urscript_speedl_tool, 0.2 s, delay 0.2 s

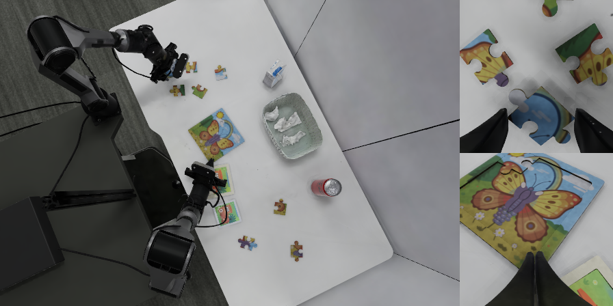R -61 1016 85, 24 60 76, 95 0 -30, 0. L -209 990 413, 8 100 4, -47 7 -88, 56. Camera 1032, 1 99 12, 100 -1 0

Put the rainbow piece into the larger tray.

speedl(in_tool([0.000, 0.000, 0.000, 0.00, 0.00, 0.00]), a=5) # right
rq_move(255) # right
speedl(in_tool([0.139, 0.092, 0.011, -0.08, -0.07, -1.04]), a=5) # left
rq_move(118) # left
